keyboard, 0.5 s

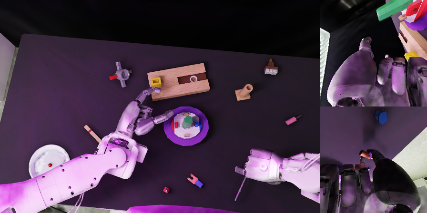R 282 903 27, 3 100 5, 88 0 -48, 13, tips -43 -84 195, -41 -106 196, -24 -78 97, -4 -79 90, 16 -86 80. L 12 802 218, 93 18 33, -38 40 83, 80, tips -55 57 197, -55 151 197, -24 82 99, -5 83 92, 16 87 82. Camera 953, 0 97 26, 100 0 0

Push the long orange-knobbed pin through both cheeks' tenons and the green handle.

R> x13 L> d3 f40 s32 k25 q11 l20 z2
